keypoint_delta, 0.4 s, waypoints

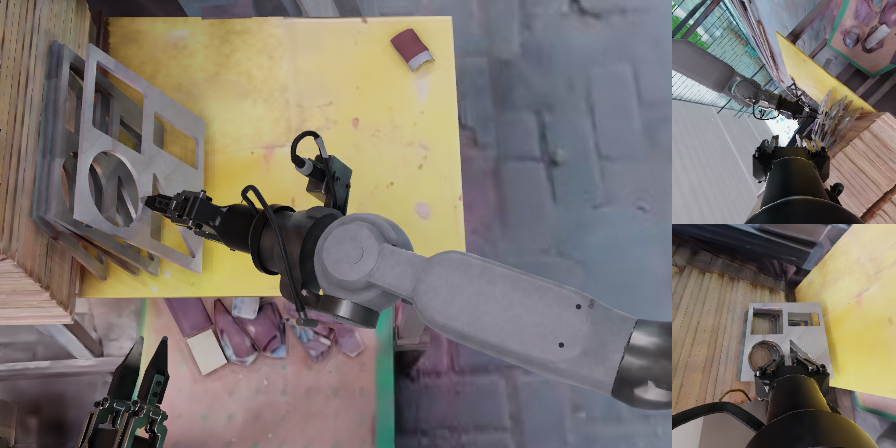R -208 952 380, -81 45 38, 48 88 0, 14. L -174 835 187, 24 0 97, -68 71 17, 40. Camera 1069, 0 94 35, 100 0 0

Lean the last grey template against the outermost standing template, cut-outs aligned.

R486505501507511501493488502 L500500500503497499497503501
